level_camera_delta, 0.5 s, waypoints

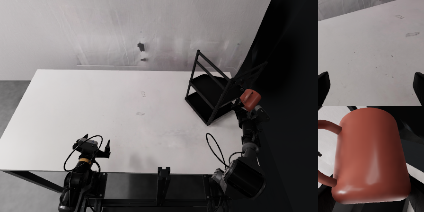R 430 728 504, 26 23 94, 72 60 -35, 83. L -278 806 356, 10 38 92, 96 19 -18, 100. Camera 951, 1 82 57, 100 -2 0

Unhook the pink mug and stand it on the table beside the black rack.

R434438433537497465459 L610421529468538480500
